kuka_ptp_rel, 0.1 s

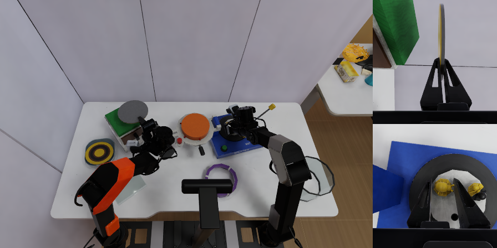R joints 17 113 -74 2 3 -5, 468 -177 69, 65 27 -71, 39 -92 0, 31. L joints -43 100 -57 -38 79 -98, 388 217 228, 80 60 -8, 9 1 100, 5. Camera -81 49 943, 53 -2 -85, -1 -100 2

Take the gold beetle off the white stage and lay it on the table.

R: PTP_REL {A1 0.03, A2 -0.12, A3 -0.27, A4 0.46, A5 -0.06, A6 0.05}
R: GRIP(28.1)
L: PTP_REL {A1 0.05, A2 0.17, A3 0.09, A4 -0.23, A5 0.01, A6 11.66}
L: GRIP(0.0)
